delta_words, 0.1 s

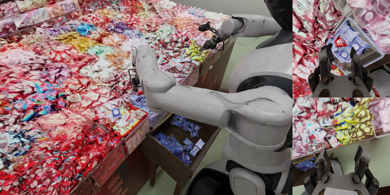R 383 618 1115, -35 82 46, 80 0 60, 90. L -22 699 817, -6 97 24, 99 3 13, 52. Camera 882, 0 69 73, 100 0 0

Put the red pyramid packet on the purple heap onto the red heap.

R right 0 tipaway 0 L right 1 down 6 tipaway 6 ccw 1 tipleft 3 open 1
